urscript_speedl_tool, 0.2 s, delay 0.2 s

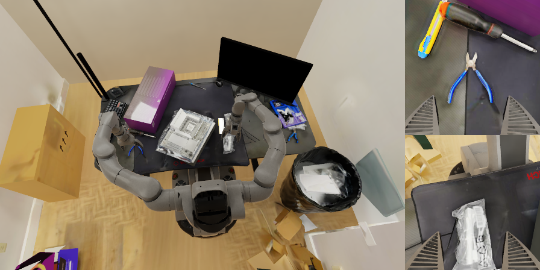R 166 1399 693, -10 96 -25, -99 -7 15, 105. L -507 1407 641, 4 100 1, 99 -4 14, 119. Camera 1476, -2 89 46, 100 2 0

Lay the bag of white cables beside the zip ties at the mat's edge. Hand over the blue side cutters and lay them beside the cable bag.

speedl(in_tool([0.001, -0.003, 0.003, -0.02, 0.00, 0.00]), a=5) # right
rq_move(29) # right
speedl(in_tool([0.000, 0.001, -0.004, -0.02, 0.01, 0.01]), a=5) # left
rq_move(3) # left
